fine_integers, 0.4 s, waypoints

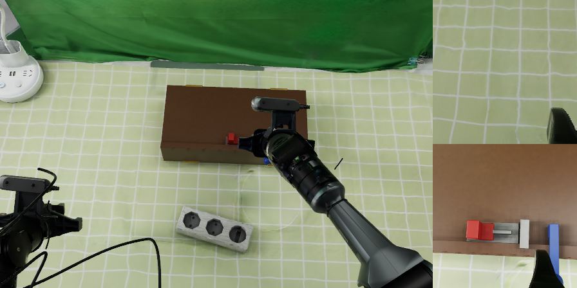R 428 -71 158, 52 10 -85, 7 -99 -7, 30. L 246 332 172, 56 0 -83, 1 -100 1, 23. Camera 11 9 1027, 42 3 -91, 7 -100 0
42838,-7066,15813,-29410,-816,-8230,3028,24637,33202,17241,30009,188,9172,2294

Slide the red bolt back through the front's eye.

43298,395,14677,-29129,49,-8335,3014,24656,33221,17231,30020,168,9167,2306
